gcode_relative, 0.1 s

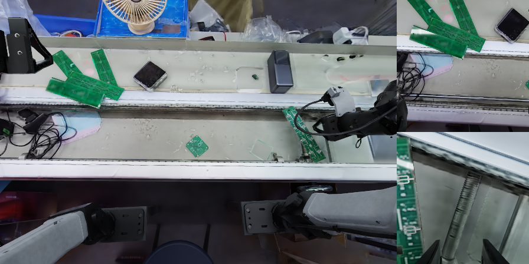R 246 -391 128, 30 9 -95, 28 -96 0, 34. L 273 276 418, 44 1 -90, 1 -100 0, 98. Camera 57 5 682, 31 -4 -95, -4 -100 3

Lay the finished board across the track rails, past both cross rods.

T1 G91 G1 X-0.1 Y1.1 Z2.2 A0.0 B0.0 C0.0 S34.8
